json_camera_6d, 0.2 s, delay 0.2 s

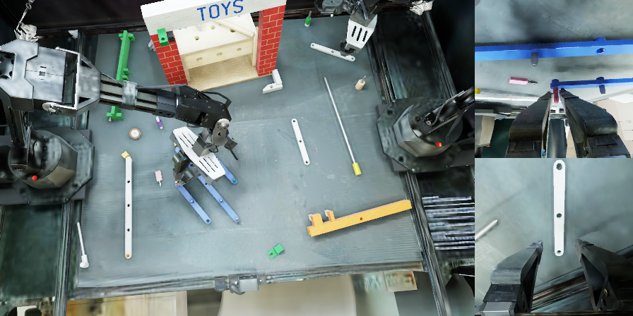R 304 -310 918, -15 25 96, 39 -87 29, 39. L -143 55 803, -46 63 62, 65 72 -25, 6. Camera 818, -1 -32 -95
{"right": {"position": [0.304, -0.310, 0.918], "rotation": [-0.909, -0.415, -0.030, 0.389, -0.874, 0.290], "gripper": 0.039}, "left": {"position": [-0.143, 0.055, 0.803], "rotation": [0.608, -0.291, 0.739, 0.650, 0.716, -0.253], "gripper": 0.006}}

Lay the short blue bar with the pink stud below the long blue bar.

{"right": {"position": [0.304, -0.310, 0.918], "rotation": [-0.909, -0.416, -0.028, 0.391, -0.874, 0.290], "gripper": 0.039}, "left": {"position": [-0.143, 0.059, 0.814], "rotation": [0.608, -0.286, 0.740, 0.646, 0.720, -0.252], "gripper": 0.000}}
